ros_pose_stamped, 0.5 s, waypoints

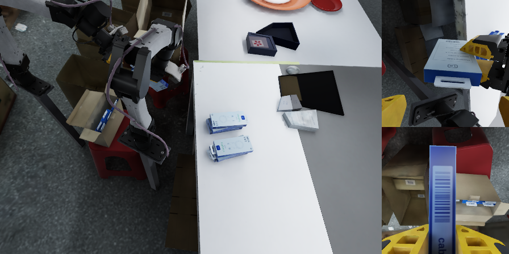R 237 -223 143, -10 29 -95, -95 -30 0, 18. L 208 -117 215, 21 -65 -73, 23 -69 68, 82. Camera -275 -604 865, 46 17 -87, 47 -88 7
right_pose: {position: {x: 0.2367, y: -0.2226, z: 0.1433}, orientation: {x: -0.797, y: 0.584, z: 0.126, w: 0.090}}
right_gripper: {position: 0.0184}
left_pose: {position: {x: 0.2077, y: -0.1171, z: 0.2148}, orientation: {x: 0.918, y: 0.147, z: 0.058, w: 0.363}}
left_gripper: {position: 0.0818}

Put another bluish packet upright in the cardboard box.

right_pose: {position: {x: 0.2368, y: -0.2227, z: 0.1433}, orientation: {x: -0.797, y: 0.584, z: 0.126, w: 0.090}}
right_gripper: {position: 0.0134}
left_pose: {position: {x: 0.2117, y: -0.1404, z: 0.1900}, orientation: {x: 0.918, y: 0.116, z: 0.068, w: 0.372}}
left_gripper: {position: 0.0831}
